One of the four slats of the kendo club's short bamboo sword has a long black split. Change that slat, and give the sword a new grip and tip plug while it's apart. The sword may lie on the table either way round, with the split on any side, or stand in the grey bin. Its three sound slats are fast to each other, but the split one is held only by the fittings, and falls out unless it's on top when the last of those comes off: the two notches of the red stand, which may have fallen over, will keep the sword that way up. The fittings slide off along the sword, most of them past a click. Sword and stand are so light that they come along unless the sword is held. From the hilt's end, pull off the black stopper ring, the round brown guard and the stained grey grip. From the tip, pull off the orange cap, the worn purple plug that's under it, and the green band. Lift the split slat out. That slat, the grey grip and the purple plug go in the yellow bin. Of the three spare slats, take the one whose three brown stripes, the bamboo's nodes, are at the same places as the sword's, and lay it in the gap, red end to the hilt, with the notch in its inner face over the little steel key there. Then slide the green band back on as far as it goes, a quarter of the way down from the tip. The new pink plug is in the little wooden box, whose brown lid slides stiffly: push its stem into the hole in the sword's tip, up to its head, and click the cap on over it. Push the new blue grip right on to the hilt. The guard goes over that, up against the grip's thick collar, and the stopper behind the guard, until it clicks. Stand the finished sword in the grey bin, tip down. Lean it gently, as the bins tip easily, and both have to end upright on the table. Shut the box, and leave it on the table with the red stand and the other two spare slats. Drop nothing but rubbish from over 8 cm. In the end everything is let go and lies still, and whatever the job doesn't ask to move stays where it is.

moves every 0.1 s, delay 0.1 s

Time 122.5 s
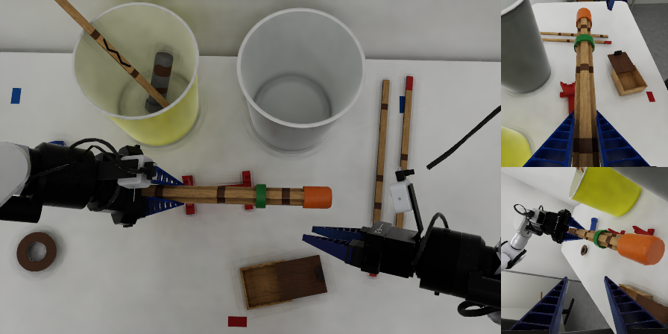C576 R523704276408529526537585537053e619637223 L476719292582557498497500400028e387657239

R476485502519474484500
R472487504522475486500
R468489507524477488500
R467490509526478489500
R466500514528479492500
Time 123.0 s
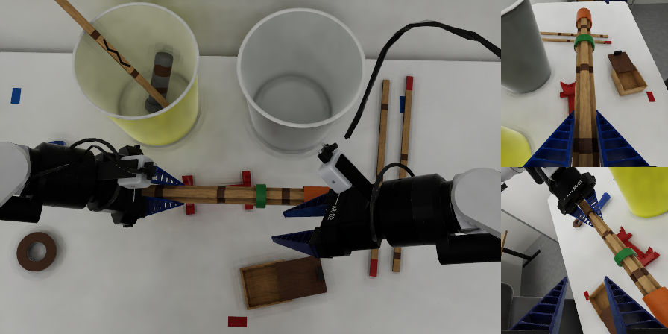C576 R510699278414551501532552579053e612629239 L476719292582557498497500400028e387657239

R467509519529480495500
R469526526529482498500
R469536533529484501500
R467538523517491502500
R464533512507496501500
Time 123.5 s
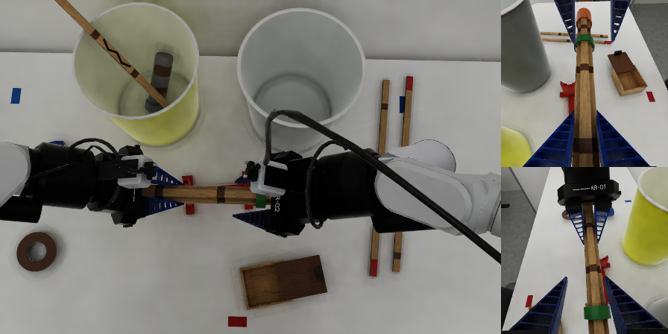C576 R494709290418557502505503600053e600636254 L476719292582557498497500400028e387657239

R469526503502498500500
R475520501
R487510501
R496503500
hold
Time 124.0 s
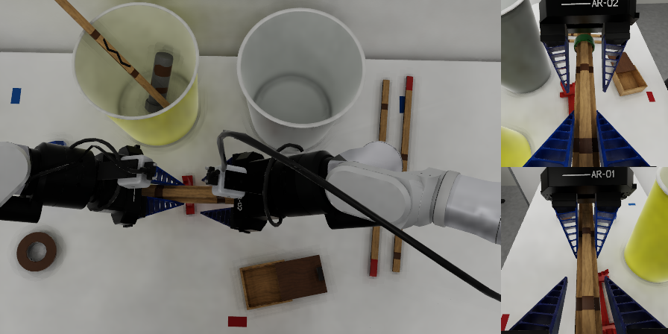C576 R482719292417556502502500600053e590645261 L476719292582557498497500400028e387657239

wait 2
R501499501
R501499501
R501499501501500500460
R500499500501500501460
R500499500500500501472
R500500500500500500485
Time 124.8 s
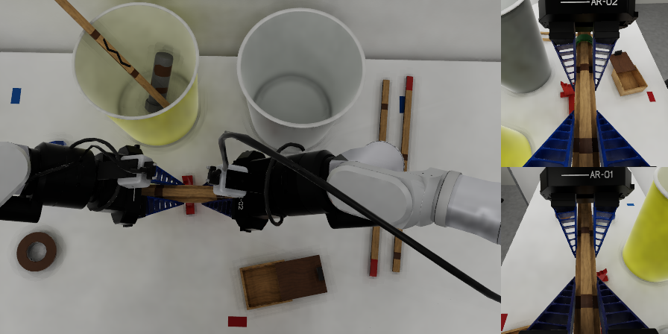C576 R482719293417556502502499600028e590645261 L476719292582557498497500400028e387657239

R500500500500500500485
R500500500500500500485
hold
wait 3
L500500500500500500523
L500500500500500500523
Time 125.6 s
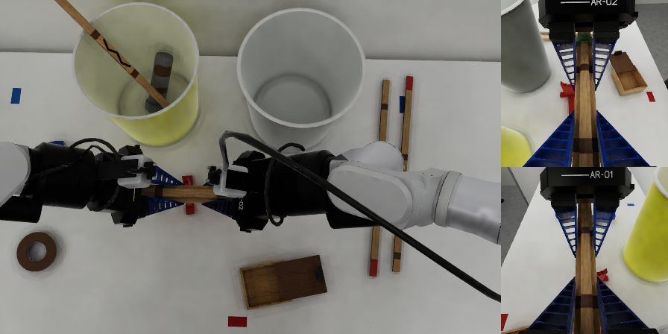C576 R482719293417556502502499600028e590645261 L476719292582557498497500400030e387657239

L500500500500500500518
hold
hold
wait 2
L483489500
L466479500499499500500
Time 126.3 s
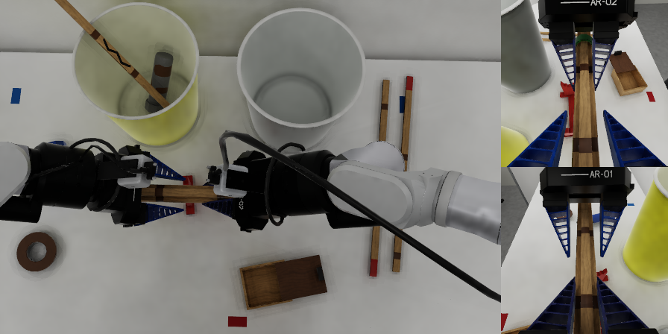C576 R482719293417556502502499600028e591644260 L475718292582557498497500400050e386656238

R515489499 L451490505497488500506
R530478499499500499490 L446505507494478499506
R536473501 L444519505492471499500
R534472499 L447523507492468499500
R520484499 L457527505492468497500
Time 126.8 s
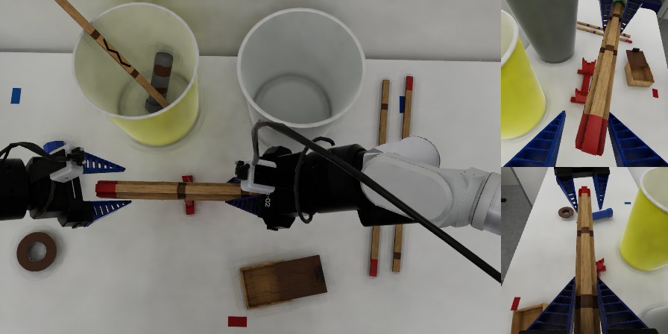C576 R494710292418557502502500600028e598639256 L451717296580556520530492405055e378649225

R506495500 L465527506494468495500
R499500498 L477527505496467493500
L485527506498467492500
L487526503498467495500
L483526503497467498500
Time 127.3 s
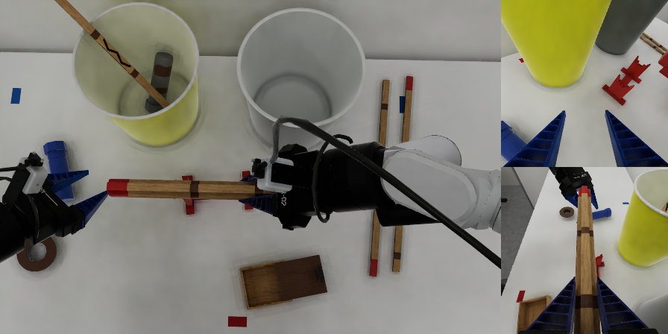C576 R497708292418557502502500600028e602637253 L436731302561551560577480439055e376652211

L480523499495468502500
L476521496493469506500
L473517496492471510500
L472517496491471511500
L471516496491471511500
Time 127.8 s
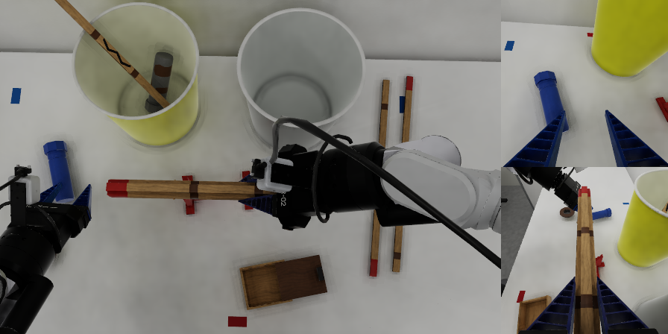C576 R497708292418557502502500600028e602637253 L421742302512562577599487495055e377655211

L473516497491471510500e518538512
L486509499495484506500e513527505
L497501502499495501500
L498500501
L499500500
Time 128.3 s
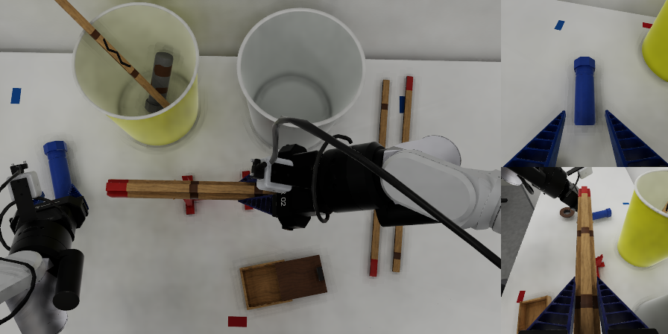C576 R497708292418557502502500600028e602637253 L413747301482569570597499526055e382665216

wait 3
L497508509
L494516518
L493520521501501500500
L492520521
L494516516
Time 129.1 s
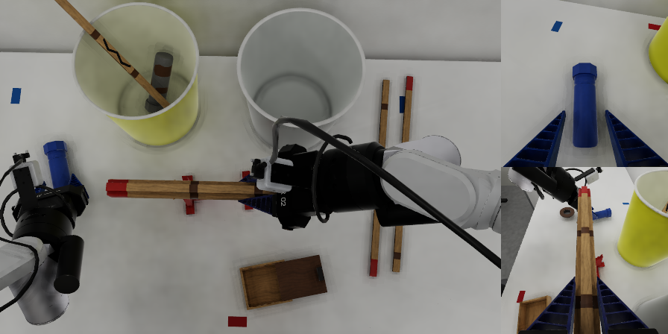C576 R497708292418557502502500600028e602637253 L410753308482568571597499525055e385668218

L496511512
L499507505499500500466
L500503501499500500466
L501501499500500500478
L501501499500500500488
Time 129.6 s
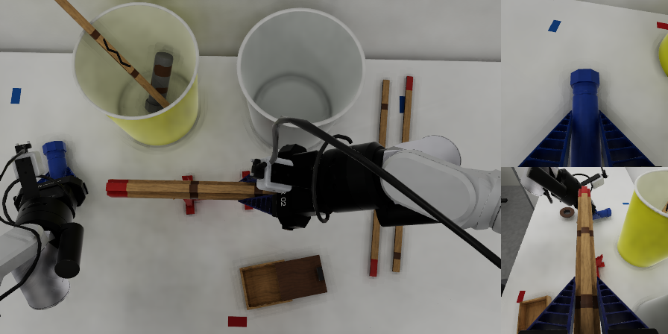C576 R497708292418557502502500600028e602637253 L409756313482568571597500525034e387670221

L501501499500500499488
L501501499500500499488
L501490499500501501490
L500479500500503502490
L503479503502516507490
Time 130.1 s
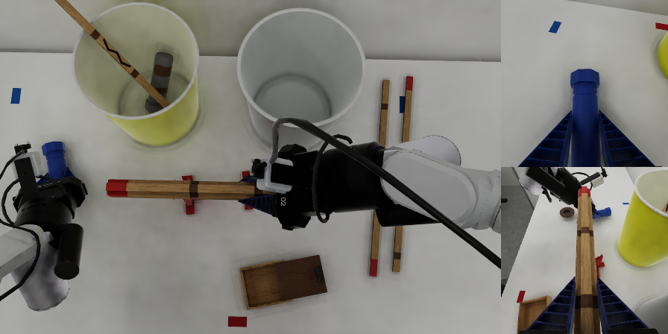C576 R497708292418557502502500600028e602637253 L409754312482568571597501524034e386669221

L504484506503528512490
L504492501502532515490
L502493502503531515490e491483492
L503492501503531515490e492484493
L501490501503531515490
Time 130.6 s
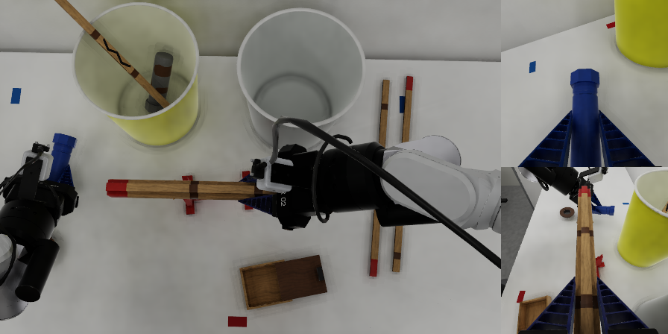C576 R497708292418557502502500600028e602637253 L412747314506562578594522475034e380658219

L503487500504532515490
L504486498504531514490
L506484495504531514490
L507481494505532514490
L509479492506532513490
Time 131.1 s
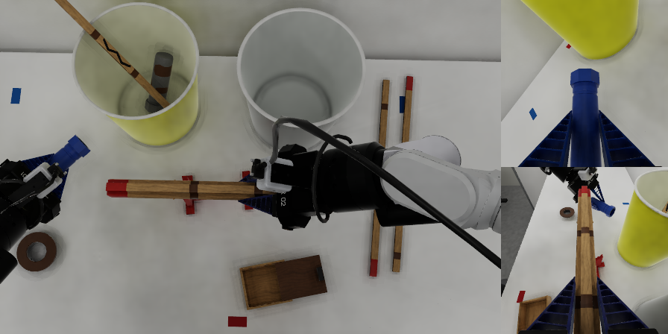C576 R497708292418557502502500600028e602637253 L416740312535561571557547432034e376650217

L509477492506531512490
L508472489510530511490
L506468487514529510490
L502465482522522506490
L499460481529516501490
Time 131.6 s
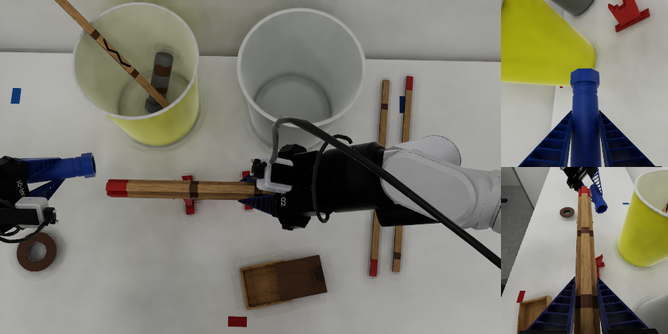C576 R497708292418557502502500600028e602637253 L422726306558558557503569427034e376650208

L496461477531510496490
L492460479533507494490e528542458
L505470484525504495490e524530473
L520480489516502496490
L528488494509502498490
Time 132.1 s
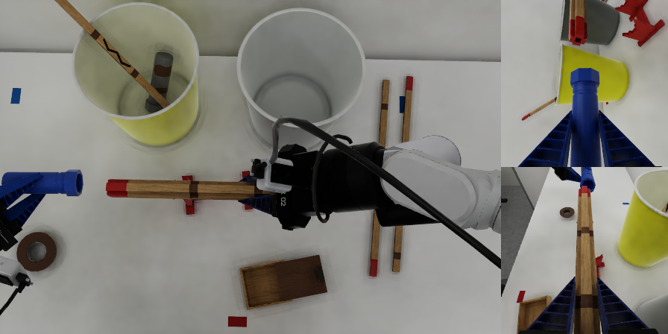C576 R497708292418557502502500600028e602637253 L424709296571522567499595469034e386667188

L523495498503501499490
L514499499
L505500499
hold
hold
